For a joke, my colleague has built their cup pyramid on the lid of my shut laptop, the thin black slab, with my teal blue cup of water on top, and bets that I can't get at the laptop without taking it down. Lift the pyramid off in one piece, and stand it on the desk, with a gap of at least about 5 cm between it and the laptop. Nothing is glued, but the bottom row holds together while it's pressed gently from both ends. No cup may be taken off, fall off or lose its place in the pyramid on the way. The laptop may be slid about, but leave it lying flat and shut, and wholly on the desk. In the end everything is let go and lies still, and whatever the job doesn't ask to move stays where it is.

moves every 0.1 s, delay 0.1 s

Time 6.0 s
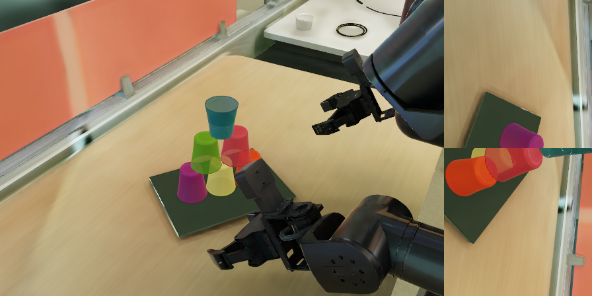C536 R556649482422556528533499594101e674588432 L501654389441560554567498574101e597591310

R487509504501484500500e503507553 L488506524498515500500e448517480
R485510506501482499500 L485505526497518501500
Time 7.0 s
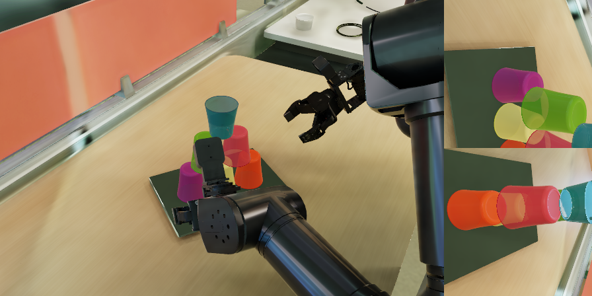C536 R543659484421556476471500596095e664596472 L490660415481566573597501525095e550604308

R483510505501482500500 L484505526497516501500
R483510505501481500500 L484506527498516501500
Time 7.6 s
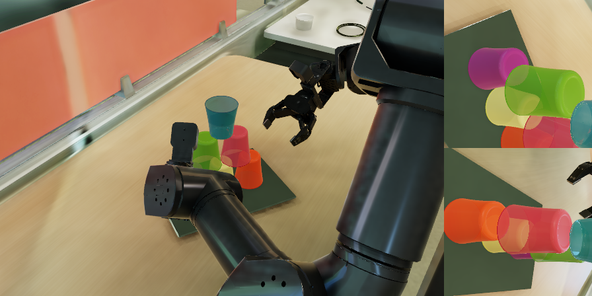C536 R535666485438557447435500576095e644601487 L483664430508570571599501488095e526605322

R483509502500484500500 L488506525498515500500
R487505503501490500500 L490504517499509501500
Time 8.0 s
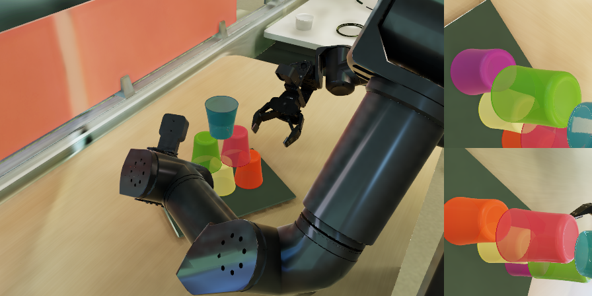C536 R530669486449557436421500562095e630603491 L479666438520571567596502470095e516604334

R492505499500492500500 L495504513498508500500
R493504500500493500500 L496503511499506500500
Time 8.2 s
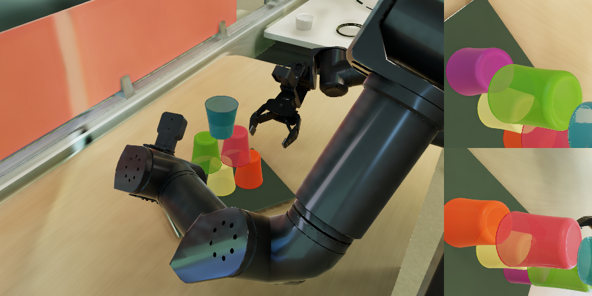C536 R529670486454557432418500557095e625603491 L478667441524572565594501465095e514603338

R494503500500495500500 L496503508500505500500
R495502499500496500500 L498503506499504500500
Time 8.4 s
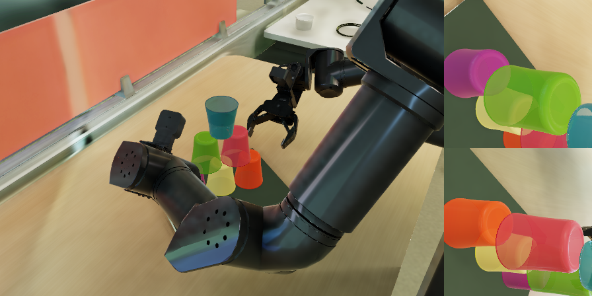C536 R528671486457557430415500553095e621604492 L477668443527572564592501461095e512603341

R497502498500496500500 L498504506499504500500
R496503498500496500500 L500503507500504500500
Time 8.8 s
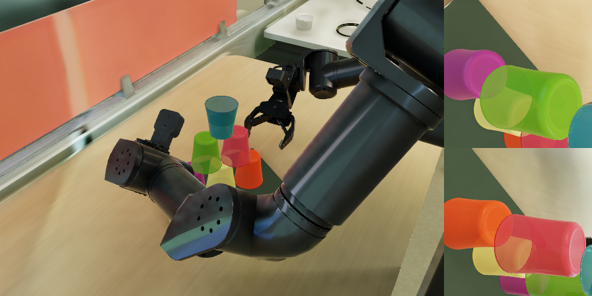C536 R527672485461557428412500548095e616604492 L477669445530573562590500456095e511602346

R498500499 L499501503
hold
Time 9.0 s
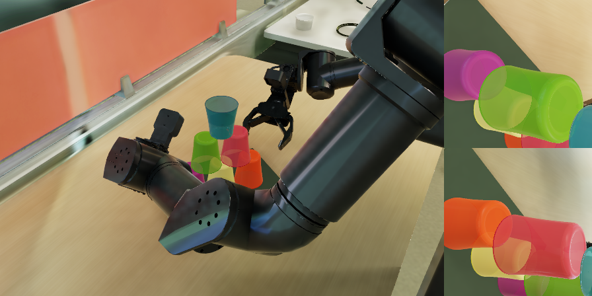C536 R526672485462557427411500546095e614604492 L477669446531573561589500454095e510602347

hold
hold
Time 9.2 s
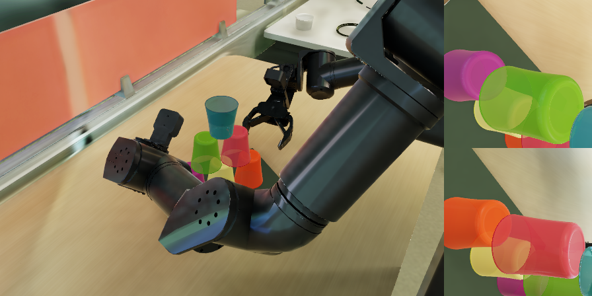C536 R526672485462557427411500546095e614604492 L477669446531573561589500454095e510602348

hold
R497505494 L502506505
R494510488 L503512510
R490514481 L506519515
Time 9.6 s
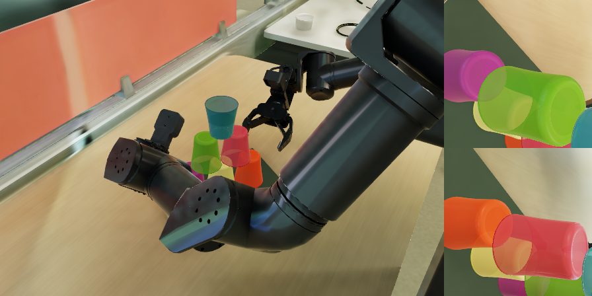C536 R525674483462557427411500546095e614604491 L477671447531573561589500454095e510602350

R487516479 L507522517
R487517477 L509523518
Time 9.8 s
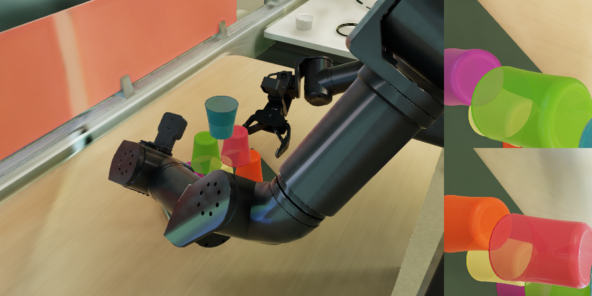C536 R523677479462558427411500546095e611605489 L479675451531573561589500454095e511603354

R488515478 L508521517
R492509486 L505513510
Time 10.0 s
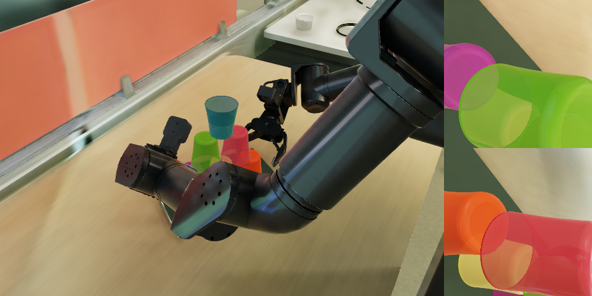C536 R521681475462557427411500546095e608606487 L481679454531573561589500454095e512603359

R493507489 L504511508
R493508490 L503512509
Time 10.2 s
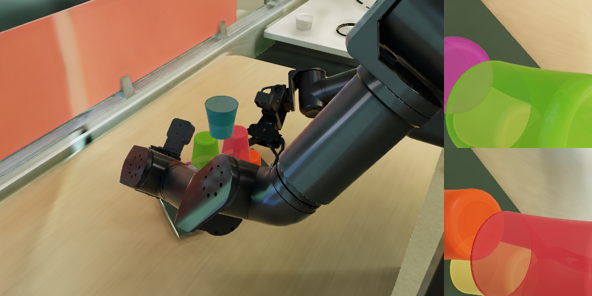C536 R520683472462557427411501546095e606607485 L482682456531573561589500454095e513603363

R494506490 L504509508
R495504493500500501489 L502507505500500500489
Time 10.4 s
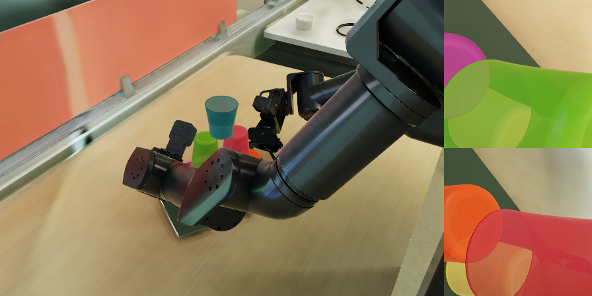C536 R519684470462557427411501546095e604607484 L483684458532573561589500454095e513602366

R495504494501500501489 L501506504500500501489
R497502496500500500482 L501504503500500500482
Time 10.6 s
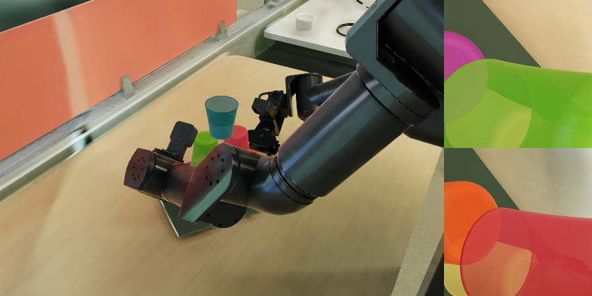C536 R518685469462557428411500546089e603608483 L483685459531573561589500454089e513602368

R498500499500500500488 L500501501500500500488e496496502
R499499501500500500493 L499500500500500500493
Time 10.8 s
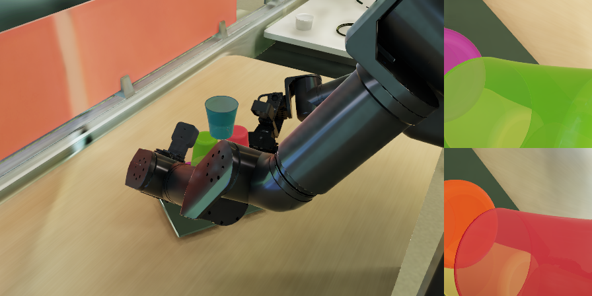C536 R518686468462558428411500546079e603608483 L484686460532573561589500454079e513602369

L498501498
L498501498
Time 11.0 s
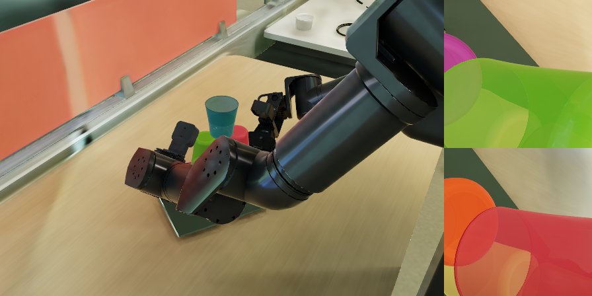C536 R517686468462558428411500546075e603608483 L484686460532573561589500453075e512601369

L499501498
hold
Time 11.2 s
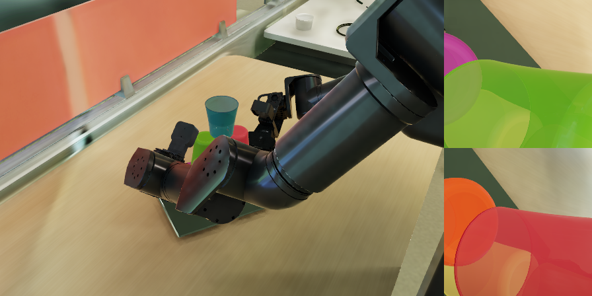C536 R517686468462558428411500546075e603608483 L483686460532573561589500453075e512601369

R500499500500500500483 L500501499500500500484
R500500500500500500483 L500501499500500500484
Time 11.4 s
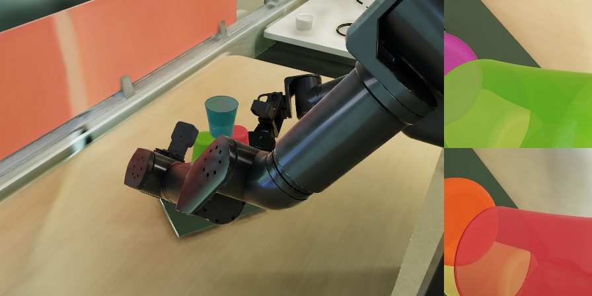C536 R517686468462558428411500546075e603608483 L483686460532573561589500453075e512601369

R500500500500500500485 L500501499499500500486
R500500500500500500485 L500501499499500500486
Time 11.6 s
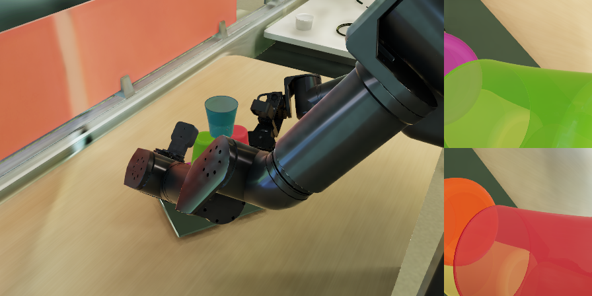C536 R517686468462558428411500546075e603608483 L483686460532573561589500454074e512601369

R500500499500500500485 L500501499500500500486
R501501500501500498490 L500502497499500502490
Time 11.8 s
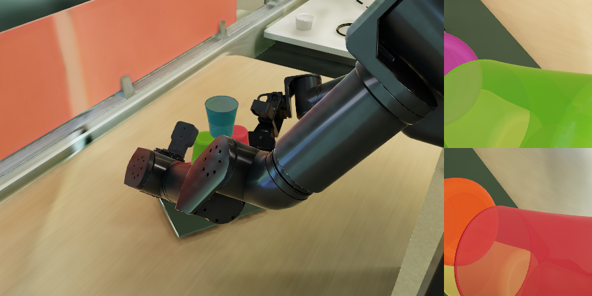C536 R517686468462558428411500546075e603608483 L483686460532573561589500454074e512601369

R503503500501500496490 L501504496497500503490
R501502499 L503503497
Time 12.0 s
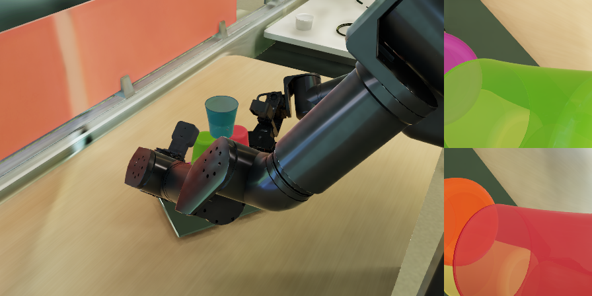C536 R517686468463559428411501546075e603608483 L483686460531574560589501454074e512601368

R499501498 L505503498
R498500498 L506503499
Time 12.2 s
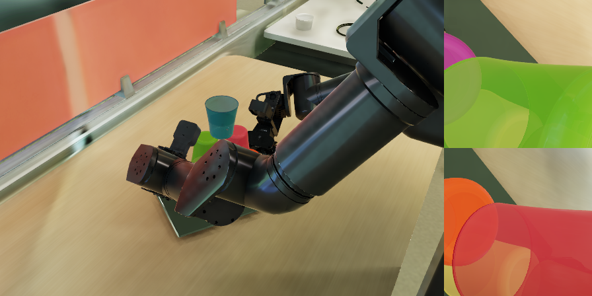C536 R517686468464559428411502546075e603608483 L483686460529575560589502454074e512602367

R498499498500500500490 L506503499500501499490
R497499498 L507503500
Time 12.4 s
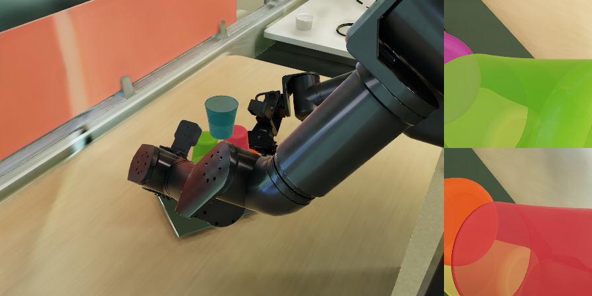C536 R517685468464559428411502546075e603608483 L484686460529575560589502454074e512602366

R496498497500500502490 L508503501
R495497497 L509502502500502499490
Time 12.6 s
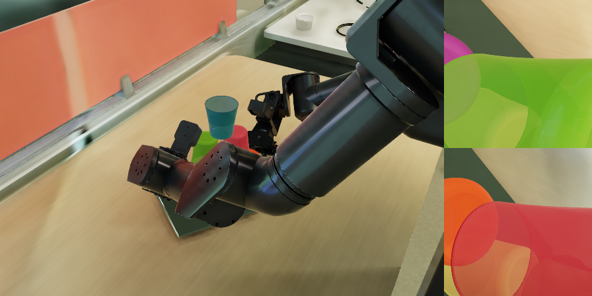C536 R517685468464559428411502546075e603608483 L484686460529575560589502454074e512602366

R494496497 L510502502e498498501
R494496497 L510502502
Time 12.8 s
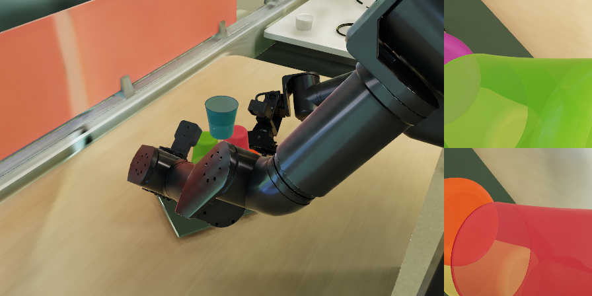C536 R517686468464559428411502546075e603608483 L484686460529574560589502454074e512602366

R494496497 L510502502
R494496497 L510502502
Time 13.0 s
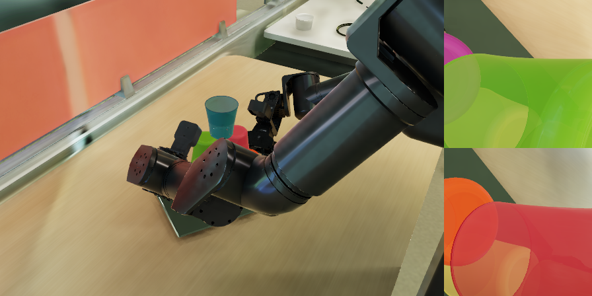C536 R517686468464560428411502546075e603608483 L484686460529574560589502454074e511601366

R494497497 L510502502
R495497497 L510502502
R495496497 L510502502
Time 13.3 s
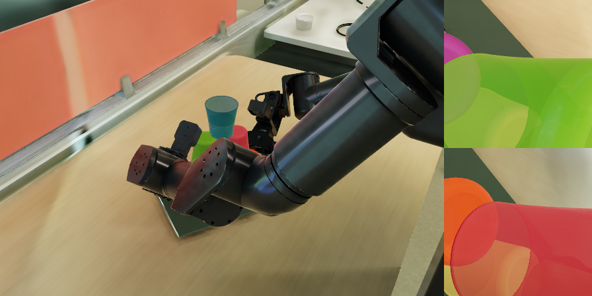C536 R517686468464560428411502546075e603608483 L484686460529575560589502454074e511601366

R494496497 L510502502
R494496497 L510502502
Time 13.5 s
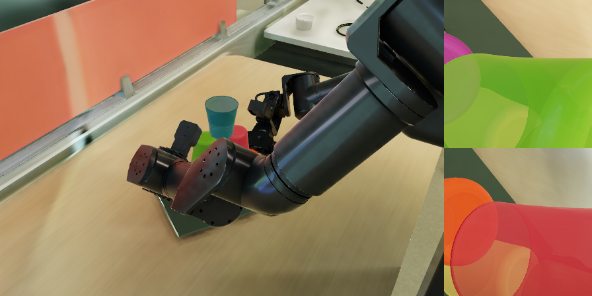C536 R517686468464560428411502546075e603608483 L484686460529575560589502454074e511601366

R494496497 L510500504
R493495497 L510498506
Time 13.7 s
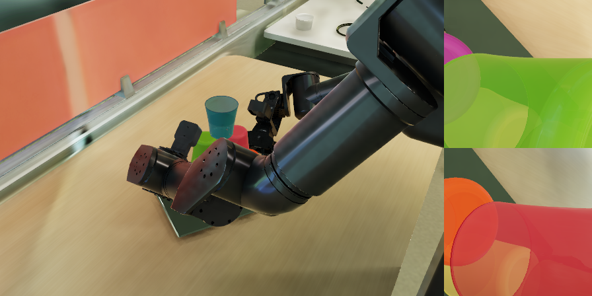C536 R517686468464560428411502546075e603608483 L484686460529575560589502454074e511601366

R493495497499500503490 L510496508501502498490
R492495497499500503490 L510495508502502498490
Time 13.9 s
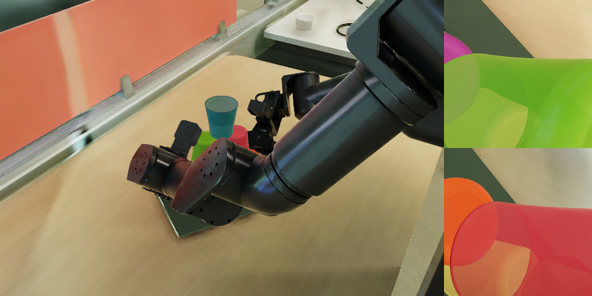C536 R517686468464560428411502546075e603608483 L484686460529575559589502454074e511601366

R492493497 L510494509502502499490
R491492497 L510492509502502499490
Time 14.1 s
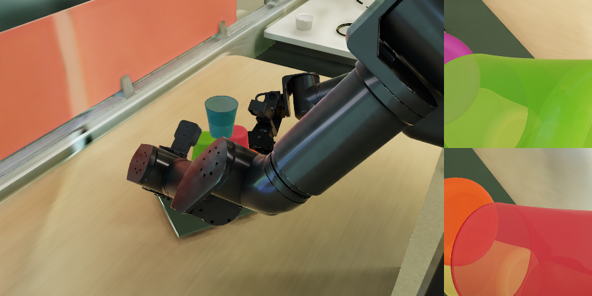C536 R517686468464559428411502546075e603608483 L484686460529575559589502454074e511601366

R492491497 L510491509502503499490
R493490498 L511491509502503498490
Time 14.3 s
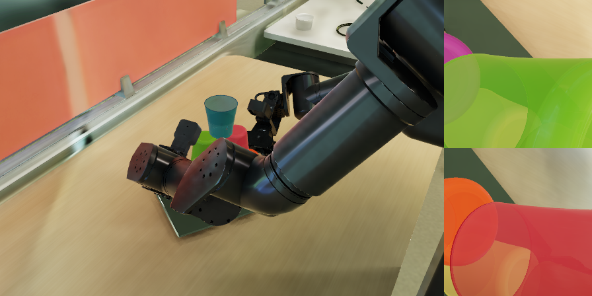C536 R517685468464559428411502546075e603608483 L483685460529575559589502454074e511601366

R493491498499501503490 L511492509502503498490
R492492498499501503490 L510493509503502499490
